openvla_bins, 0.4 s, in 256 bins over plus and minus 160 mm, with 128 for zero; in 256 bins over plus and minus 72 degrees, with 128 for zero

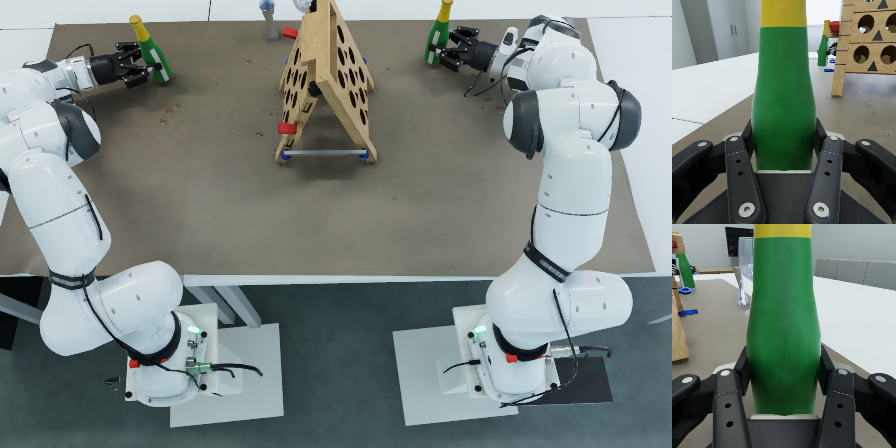R 273 -501 1378, -87 -42 27, 49 -81 32, 55. L -485 -447 1366, 94 -28 20, 34 87 -35, 55. Camera 1160, -2 -39 -92

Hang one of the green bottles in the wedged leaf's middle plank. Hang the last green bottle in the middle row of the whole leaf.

124 99 49 127 135 124 43 133 100 49 127 121 131 45
